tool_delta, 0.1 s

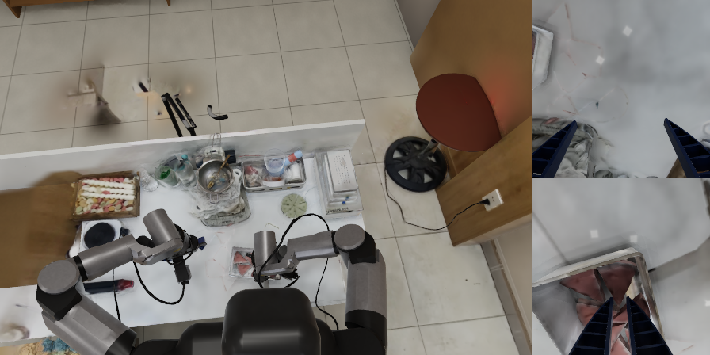R -5 1317 198, 1 100 0, -35 0 -94, 15. L -273 1210 235, 0 100 0, -95 0 -33, 102. Camera 1347, 0 92 39, 100 0 0

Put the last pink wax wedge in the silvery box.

R514493456500500500501 L500500500500500500501
